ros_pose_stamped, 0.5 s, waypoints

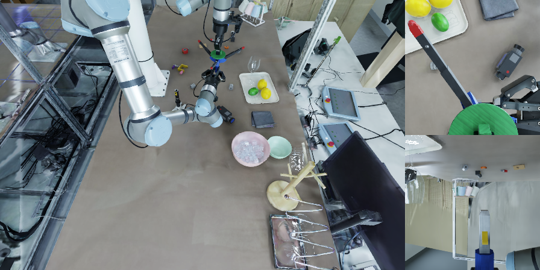R 463 -167 269, 20 98 2, -98 20 0, 20. L 467 -158 368, -1 -1 -100, -21 -98 1, 12. Camera 439 -1150 1009, -3 58 -82, 100 6 0
right_pose: {position: {x: 0.4629, y: -0.1667, z: 0.2689}, orientation: {x: -0.442, y: 0.542, z: 0.452, w: 0.555}}
right_gripper: {position: 0.0201}
left_pose: {position: {x: 0.4667, y: -0.1584, z: 0.3676}, orientation: {x: 0.994, y: -0.105, z: -0.004, w: 0.003}}
left_gripper: {position: 0.0124}

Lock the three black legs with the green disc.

right_pose: {position: {x: 0.4630, y: -0.1668, z: 0.2688}, orientation: {x: -0.441, y: 0.542, z: 0.451, w: 0.555}}
right_gripper: {position: 0.0004}
left_pose: {position: {x: 0.4648, y: -0.1590, z: 0.3575}, orientation: {x: 0.995, y: -0.103, z: -0.006, w: 0.004}}
left_gripper: {position: 0.0000}
